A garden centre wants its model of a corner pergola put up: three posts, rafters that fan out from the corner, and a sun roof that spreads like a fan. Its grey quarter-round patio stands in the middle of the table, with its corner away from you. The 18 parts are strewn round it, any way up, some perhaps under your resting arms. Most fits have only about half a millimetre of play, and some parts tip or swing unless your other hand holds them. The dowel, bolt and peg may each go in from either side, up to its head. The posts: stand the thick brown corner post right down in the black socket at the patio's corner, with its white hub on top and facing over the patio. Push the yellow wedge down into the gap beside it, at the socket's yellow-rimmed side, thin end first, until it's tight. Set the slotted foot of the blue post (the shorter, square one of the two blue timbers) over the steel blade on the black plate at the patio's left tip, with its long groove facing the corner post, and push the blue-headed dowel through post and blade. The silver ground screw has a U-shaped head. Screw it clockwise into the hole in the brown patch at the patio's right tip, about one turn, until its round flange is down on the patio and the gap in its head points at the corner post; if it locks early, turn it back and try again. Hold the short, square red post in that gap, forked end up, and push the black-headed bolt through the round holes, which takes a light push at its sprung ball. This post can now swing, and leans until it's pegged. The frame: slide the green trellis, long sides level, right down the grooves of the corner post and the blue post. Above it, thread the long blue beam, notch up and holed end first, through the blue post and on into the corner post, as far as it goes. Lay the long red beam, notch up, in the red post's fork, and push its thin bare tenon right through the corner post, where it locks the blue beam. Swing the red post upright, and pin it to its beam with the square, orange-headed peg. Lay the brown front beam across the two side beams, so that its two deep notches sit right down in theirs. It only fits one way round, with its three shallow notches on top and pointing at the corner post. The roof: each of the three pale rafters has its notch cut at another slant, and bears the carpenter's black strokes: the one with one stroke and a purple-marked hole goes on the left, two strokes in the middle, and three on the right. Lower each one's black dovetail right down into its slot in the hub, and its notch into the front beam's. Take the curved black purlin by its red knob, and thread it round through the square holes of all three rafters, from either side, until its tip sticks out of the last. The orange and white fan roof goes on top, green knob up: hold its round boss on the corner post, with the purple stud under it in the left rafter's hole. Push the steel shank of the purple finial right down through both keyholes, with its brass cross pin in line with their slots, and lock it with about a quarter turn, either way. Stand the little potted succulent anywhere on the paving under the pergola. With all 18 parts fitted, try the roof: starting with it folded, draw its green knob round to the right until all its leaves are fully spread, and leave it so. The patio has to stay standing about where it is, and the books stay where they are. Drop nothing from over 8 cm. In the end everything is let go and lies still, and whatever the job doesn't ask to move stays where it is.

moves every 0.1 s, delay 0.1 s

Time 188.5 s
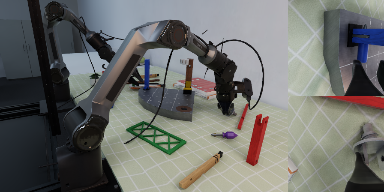C520 R583582429532585541477549416028 L499565480572569506568430481023

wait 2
R499487499 L508495488496500496500
R498475499 L516489476491500492500
R498472499 L517488474490499492500
R492474498503504505490 L519487471488498491500
R485481497506508509490 L520487468488498490500
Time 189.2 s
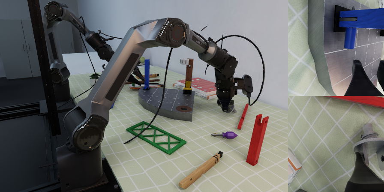C520 R582578430531586541476549416028 L502562474577563500563424486023

R484488496506509510490 L517490473489498492500
R481492494506510513490 L517488472488497492500
R478493494507512515490 L517486469487497491500
R481493494506510512490 L514489474489497493500
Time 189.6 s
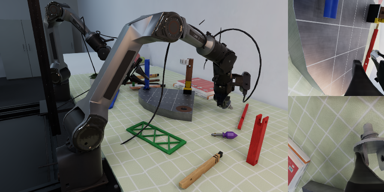C520 R578574430527586544464551422028 L506558464583555494555417497023

R479492495506511513490 L514487473487496492500
R477491495507512515490 L514486469486496491500
R481493495506510513490 L511489475489497493500
R479492495506510514490 L510488474487496493500
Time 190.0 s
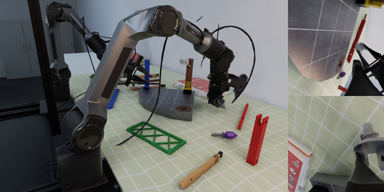C520 R572573429522586547451551429028 L509554456588547490548413508023

R476492495507512515490 L509487470485495492500
R472490495508514518490 L508485464482493491500
R470489496509515519490 L506484463481492491500
R470489496509515520490 L504490477487494495500
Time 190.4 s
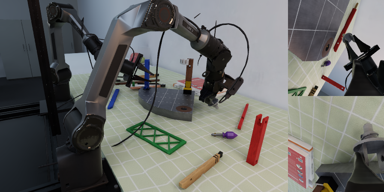C520 R565570429515585551433547442028 L511549444593536488538411527023

R471489496508514520490 L504496490493497498500
R471490496508514521490 L504500497
R471490496508515521490 L504501499
R471490496508515521490 L504502500
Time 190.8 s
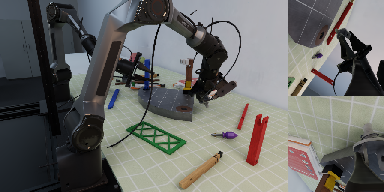C520 R557567428508582557417537459028 L510547440594532488534413535023

R471489497508514521490 L504502500
R472488497508514521490 L504502500
R472488497508514521490 L504502499
R473488498507513521490 L504502499
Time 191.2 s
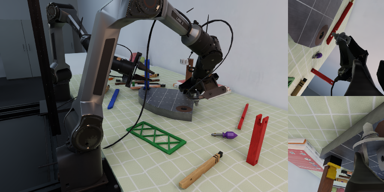C520 R550565428502577563405522476028 L510547440594532488534413535023

R476489498507512519490 L504502500
R480490498506510516490 L504501500
R486497498504506511490 L504501500
R490501498502503507490 L504502499
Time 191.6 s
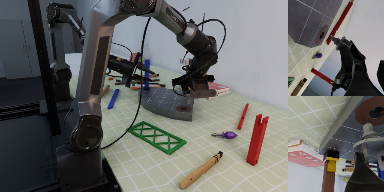C520 R545563428498573568401508489028 L510547440594532488534413535023

R493505498501501505490 L504501499
R494506498501501504490 L504502499
R495508498501500503490 L504502500
R496510498500501503490 L504502500
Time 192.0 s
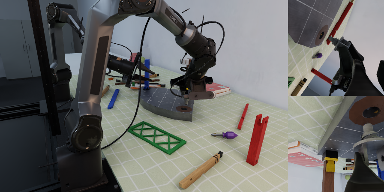C520 R543563428497572570400504492028 L511547440594532488534413535023

R497508498 L504501500
R498506498500501503490 L504501500
R497505498 L504501500
R497504498 L504502499
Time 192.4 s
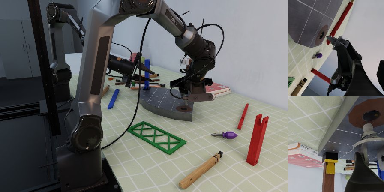C520 R543565428497572570400504492028 L511547440594532488534413535023

R496504498 L504502499
R497504498 L504501500
R497504498 L504501500
R497504498 L504501499
R497503498 L504501499
R497503498 L504501500
R497503498 L504502500
R497503498 L504502500
R497502498 L503502499
R497502498 L503502499
R497502498 L504502500
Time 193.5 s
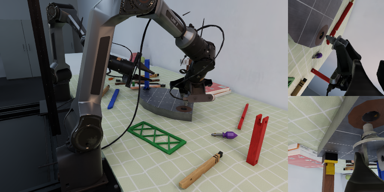C520 R543565427497571570400503492028 L511547440594532488534413535023

R497502498 L504501500
R498502498 L504502500
R498502498 L504502500
R498501498 L504502500
R497501499 L504502500
R497502499 L503502499
R497501499 L503502499
R497501499 L504502500
R498501499 L504502500
R498501499 L504502500
R498501499 L504502500
R498501499 L504502500
R498501499 L503502499
R498501499 L503502499
R497500500 L504502500
R497500500 L504502500
L504502500
L504502500
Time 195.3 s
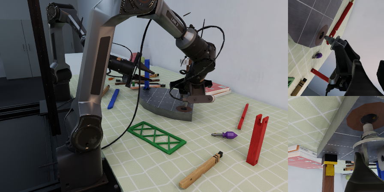C520 R542566427496571570400502492028 L511547440594532488534413535023

L504502500
L503502499
L503502499
L504502500
L504502501
L504502500
L504502500
L504501500
L503502500
L503502499
L503502499
L504502500
L504502500
L504502500
R500500500501499501490 L503502499
R499501501503499503490 L504501499
R499502501504499504490 L504502500
R500503500505499504490 L504502500
R501502500503499503490 L504502500
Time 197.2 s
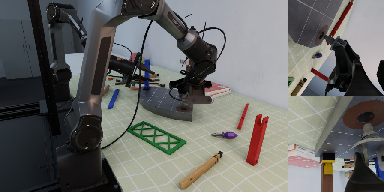C520 R541566427493569572400498492028 L511547440594532488534413535023

R501502499 L504502500
R501502499 L504502500
R501501499 L503502500
R502501499 L503502499
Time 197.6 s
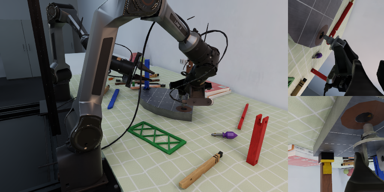C520 R541566427491567573400496491028 L511547440594532488534413535023

R502501500 L504502499
R502501500 L504502500
R502501500 L504502500
R502501499 L504502500
R502501499 L503502500
L504502500
L503502499
L503502499
L504502500
L504502501
L504502500
L503502499
L503502499
L504502500
L504502500
L504502500
L504502500
L504502500
L504502500
L503502500
L503502500
L503501499
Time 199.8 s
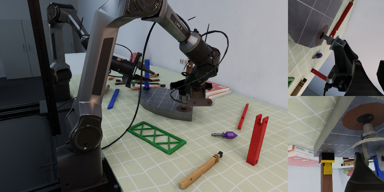C520 R541566427491567573400496491028 L511547440594532488534413535023

L503501499
L503501499
L503501500
L502501500
L502500500
L502500499
L502501500
L503501500
L502501500
R500503500 L502500500
R501506500 L502500500
R501507500501499500490 L502500500
R501508500 L503500499
R501509500 L502501500
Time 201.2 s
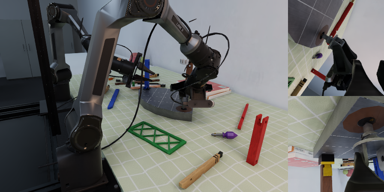C520 R542568427490567574401496490028 L511547440594532488534413536023

R500508500 L502501500
R499506500 L502501500
R499504499 L502501500
R499504499 L502501500
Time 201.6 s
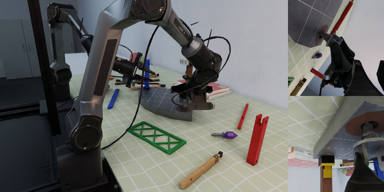C520 R542569428490566574401497489028 L511547440594532488534413536023

R499504499 L502501500
R499504499 L502501500
R499504498
R499503498
R499503499
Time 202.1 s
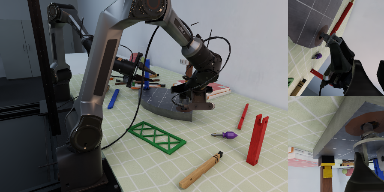C520 R542569428490566574401497489028 L511547440594532488534413536023

R499503499
R499503499
R499503499
R499503499
R500502499
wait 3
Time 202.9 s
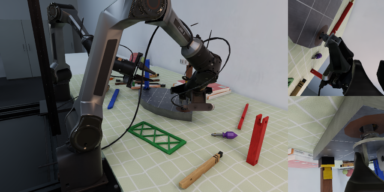C520 R542570427490566574401496490028 L511547440594532488534413536023

R500503500
R500506500
R499506500
R499507500
R499508501
R499507501
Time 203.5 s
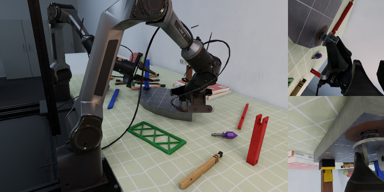C520 R542572427490567574401496490028 L511547440594532488534413536023

R499504501
R499502501
R499502501
R499502501
R499502501
R499502501
R499502501
hold
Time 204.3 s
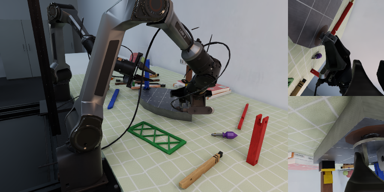C520 R542573427490566574401496490028 L511547440594532488534413536023

hold
R501500500500500500528
R501499499500500500528
R501499499500500500523
R501498499500500500505
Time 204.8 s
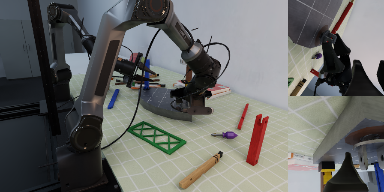C520 R542573427490566574401496490053 L511547440594532488534413536023

R502493494
R502489489
R503483481500499499500
R501477475
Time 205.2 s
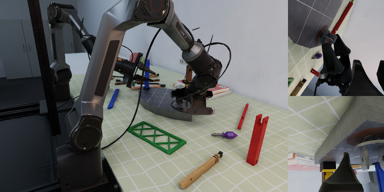C520 R543573426491567574400497491056 L511547440594532488534413536023

R492483473498492495500
R483492472495486492500
R477499472494481490500
R476502471493478489500
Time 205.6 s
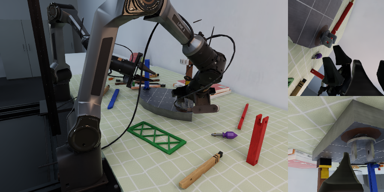C520 R541569418489569571401502483056 L511547440594532488534413536023

R476502470494478489500
R476502470494477489500
R476501469494477489500
R477501469494477489500
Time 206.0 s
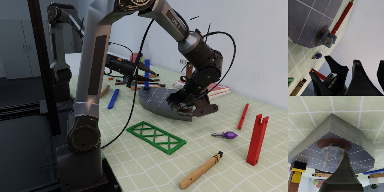C520 R533571410482575563409511460056 L511547440594532488534413536023

R478501469494477490500
R478502469495477491500
R479501470495476491500
R480501470495476492500
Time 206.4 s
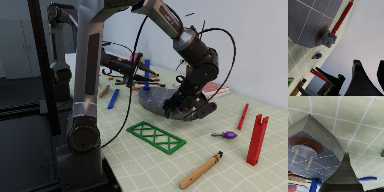C520 R526573403476581554421517441056 L511547440594532488534413536023

R482500471495476492500
R484500472496476492500
R486500474496476492500
R487499475496476492500
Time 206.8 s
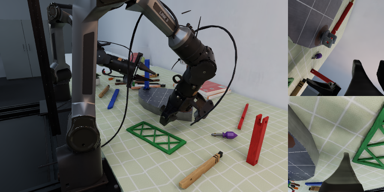C520 R519574394471586543444521420056 L511547440594532488534413536023

R490498478497476492500
R492498480497476493500
R495497484497475493500
R497497486498475492500
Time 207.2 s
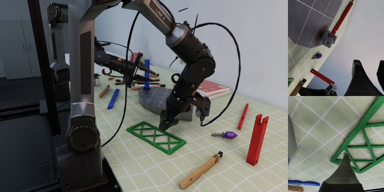C520 R516575388468589533467522408056 L511547440594532488534413536023

R502495490498475492500
R506494493499475491500
R509494497499475491500
R511494498500476491500
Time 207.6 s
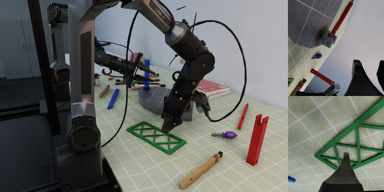C520 R515575386468592524495523403056 L511547440594532488534413536023

R513495501500476491500
R514495503500476492500
R515495506499476492500
R515495508500476491500
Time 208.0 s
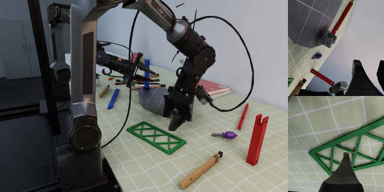C520 R518574387472594518522524406056 L511547440594532488534413536023

R516495510500476491500
R517495512500476491500
R518494514500476491500
R518494515500476491500
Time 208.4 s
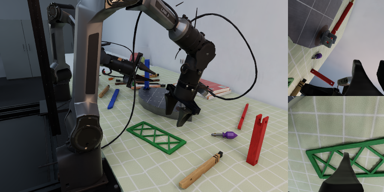C520 R522574391477596513548523415056 L511547440594532488534413536023

R517494516500476491500
R516494517500477491500
R516493519501477490500
R516493520501477490500
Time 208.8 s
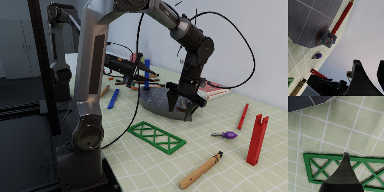C520 R526574397483598509570519431056 L511547440594532488534413536023

R517492521501476490500
R517492522500477490500
R516492523500477489500
R515491524501477489500
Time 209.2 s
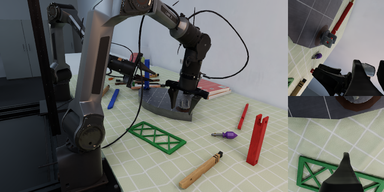C520 R530573404489599508587513452056 L511547440594532488534413536023

R514491525501477489500
R514491526501477489500
R513491526501479489500
R512491523501481490500
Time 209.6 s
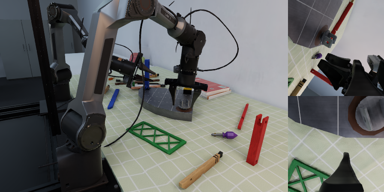C520 R533572412496600507597506477056 L511547440594532488534413536023

R511491519500484491500
R510492511500490494500
R509493509500493494500
R508493508500493495500
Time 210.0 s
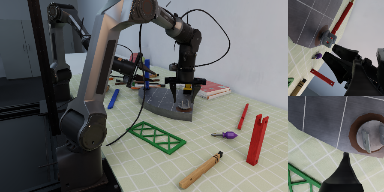C520 R534571418501600508600500493056 L511547440594532488534413536023

R507493508500493495500
R507492509500493495500
R507492508500493495500
R507493508500493494500
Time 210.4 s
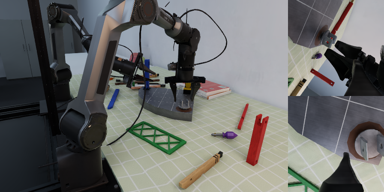C520 R535571421503600508600497501056 L511547440594532488534413536023

R506493506500494495500
R506494503500497496500
R507493502500499496500
R507494501500500497500
